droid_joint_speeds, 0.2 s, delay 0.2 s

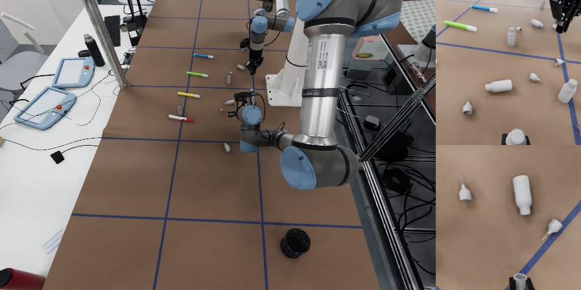R joints 9 -63 110 -93 96 133, 212 -102 46, 0 0 -100, -78 -63 0, 15. L joints -22 -93 -91 -176 -104 -9, 304 235 54, 12 -70 -71, -99 -16 0, 20. Camera 383 1114 1006, 2 -57 -82, -100 -3 0

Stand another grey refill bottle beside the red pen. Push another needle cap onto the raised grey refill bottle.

[0.00, 0.00, 0.00, 0.00, 0.00, 0.00, 1.00, 0.00, 0.00, 0.00, 0.00, 0.00, 0.00, 1.00]
